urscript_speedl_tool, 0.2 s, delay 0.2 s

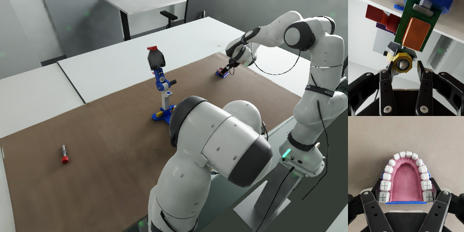R 352 852 1299, -38 87 31, 63 0 78, 73. L 85 746 693, -60 -1 80, -75 36 -55, 46. Camera 868, 0 70 71, 100 0 0

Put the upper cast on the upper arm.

speedl(in_tool([0.000, 0.000, 0.000, 0.00, 0.00, 0.00]), a=5) # right
rq_move(160) # right
speedl(in_tool([0.002, -0.003, 0.000, -0.02, 0.01, 0.00]), a=5) # left
rq_move(122) # left
